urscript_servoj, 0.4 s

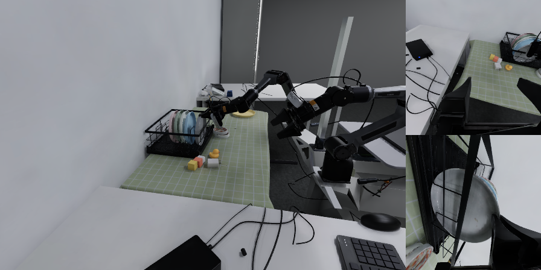R joints 43 133 -98 -90 50 9, 540 -48 190, 90 -22 -36, 40 17 90, 4. L joints 4 33 -24 -4 29 -6, 220 296 263, 82 -1 -58, 5 -100 8, 99. Camera 404 1121 576, 10 -92 -39, -99 -11 0
servoj([0.7465, 2.3263, -1.7089, -1.5653, 0.8731, 0.1605]) # right
rq_move(244) # right
servoj([0.0655, 0.5817, -0.4234, -0.0631, 0.5100, -0.0992]) # left
rq_move(3) # left

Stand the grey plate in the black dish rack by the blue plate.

servoj([0.7456, 2.3296, -1.7158, -1.5573, 0.8678, 0.1557]) # right
rq_move(184) # right
rq_move(0) # left
